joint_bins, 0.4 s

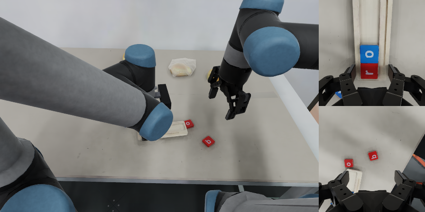R joints -186 -111 130 -108 -85 62, 328 -132 169, -1 8 -100, -93 -37 -2, 85. L joints -225 -91 139 -138 -90 35, 342 98 35, -1 1 -100, -98 -18 1, 58. Camera -116 41 593, 72 1 -70, 2 -100 1

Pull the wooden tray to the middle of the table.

160 167 152 59 139 215 255 124 127 136 121 128 145 143
